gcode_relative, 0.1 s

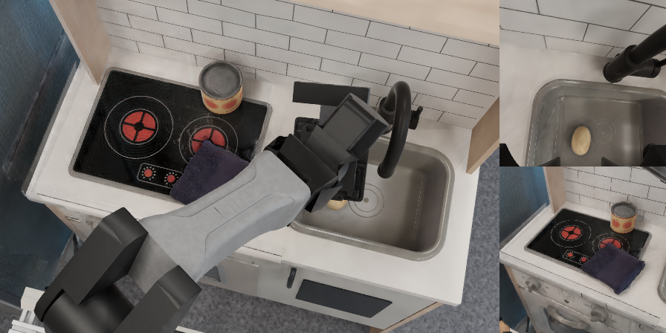R 372 -222 39, 53 -14 -84, 5 -98 19, 47. Camera 61 -181 874, 34 9 -94, 25 -97 0

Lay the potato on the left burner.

G91 G1 X0.4 Y0.2 Z1.5 A0.0 B-0.1 C0.0 S47.8
